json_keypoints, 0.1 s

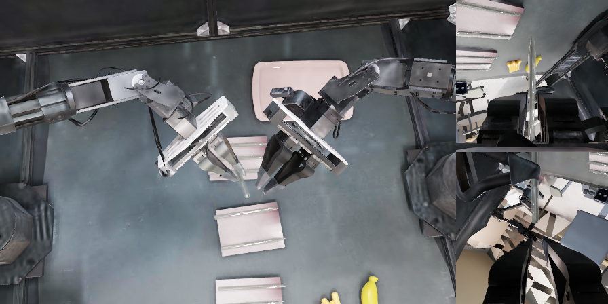R -17 -50 275, -54 72 -44, -46 -69 -57, 9. L 24 -11 211, -51 -62 -60, 50 -78 38, 7. Camera -184 14 937, 32 -2 -95, -10 -100 -1
{"right": {"points": [47.4, -136.1, 327.2, -10.6, -39.6, 283.2, -24.1, -59.8, 266.6]}, "left": {"points": [84.8, 63.3, 283.6, 30.5, -21.3, 216.6, 16.9, 0.2, 206.3]}}

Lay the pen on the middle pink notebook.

{"right": {"points": [52.1, -142.6, 332.2, -5.6, -45.7, 288.5, -19.1, -65.6, 271.9]}, "left": {"points": [84.7, 63.1, 283.7, 28.4, -18.4, 215.2, 18.5, -2.7, 207.6]}}
